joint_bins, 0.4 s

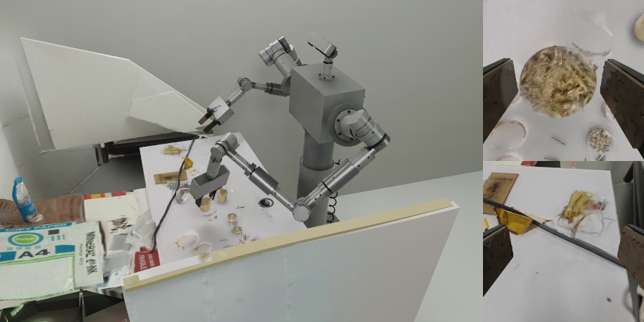R joints 61 -104 -69 -134 31 55 -9, 371 -434 140, 79 1 -62, 2 -100 0, 78. L joints 37 102 -76 -83 -36 101 18, 526 126 134, 11 -32 -94, -94 -35 0, 59. Camera 858 1476 1267, -28 -78 -56, -94 34 0

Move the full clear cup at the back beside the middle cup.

128 128 128 128 128 128 128 254 150 149 154 86 147 141 95 175
